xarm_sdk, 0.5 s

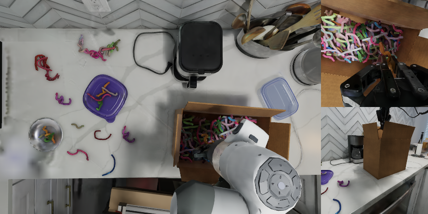R 472 -19 310, 0 2 -100, -30 95 2, 15. Camera 542 154 967, 3 -2 -100, 15 -99 3
arm.set_servo_cartesian([471.5, -18.7, 309.7, 178.8, 0.6, -162.6])
arm.set_gripper_position(145)

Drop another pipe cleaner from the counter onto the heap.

arm.set_servo_cartesian([490.6, -58.0, 256.5, 179.8, 0.1, -160.9])
arm.set_gripper_position(0)
